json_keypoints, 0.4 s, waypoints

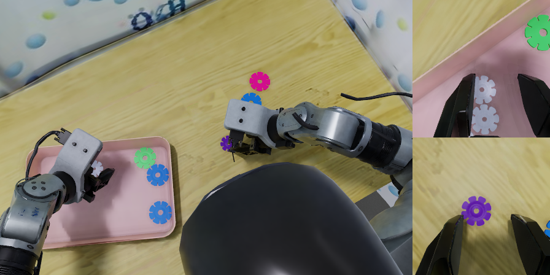R 247 -85 27, 34 46 -82, 80 -60 -1, 41. L 293 169 29, 32 -46 -83, -81 -58 1, 41. Camera 87 48 713, 25 -11 -96, -39 -92 0
{"right": {"points": [207.1, -140.2, 125.7, 223.0, -66.4, 27.5, 272.0, -103.0, 27.0]}, "left": {"points": [254.9, 224.8, 128.4, 268.7, 151.4, 29.7, 318.0, 186.7, 28.9]}}

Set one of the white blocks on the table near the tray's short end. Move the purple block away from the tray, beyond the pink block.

{"right": {"points": [201.5, -133.1, 121.0, 217.7, -59.5, 22.8, 265.8, -96.4, 21.8]}, "left": {"points": [257.0, 244.3, 122.4, 272.8, 171.2, 23.7, 321.8, 208.1, 23.2]}}
